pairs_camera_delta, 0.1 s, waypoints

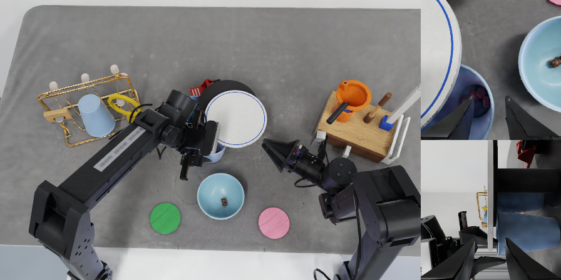R 140 12 912, -84 -49 22, 2 37 93, 28. L -4 33 925, 54 31 78, -20 95 -24, 29. Camera 976, -2 -37 -93

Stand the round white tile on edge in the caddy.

R: position x=+0 y=+1 z=+0 rotation rx=-0.1 ry=+0.2 rz=+0.4 grip=+1 | L: position x=+4 y=+2 z=+5 rotation rx=-0.5 ry=+0.2 rz=-0.4 grip=-5
